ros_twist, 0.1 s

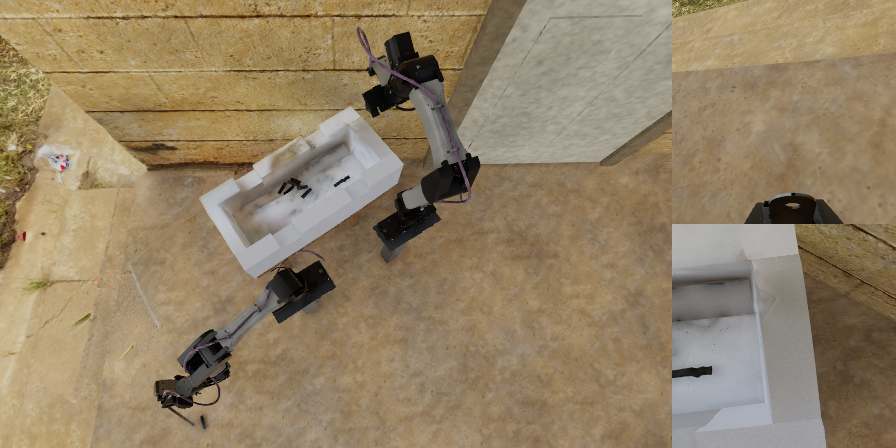R 270 -261 749, 45 -3 -89, -4 -100 1, 87. L -55 790 239, 3 95 -32, 90 -16 -41, 11. Camera -211 201 1585, 27 -17 -95, -54 -84 0

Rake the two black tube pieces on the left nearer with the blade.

right_twist: {linear: {x: 0.000, y: 0.000, z: 0.000}, angular: {x: 0.00, y: 0.00, z: 0.00}}
right_gripper: {position: 0.088}
left_twist: {linear: {x: -0.021, y: -0.090, z: -0.002}, angular: {x: -0.18, y: 0.02, z: -0.01}}
left_gripper: {position: 0.000}
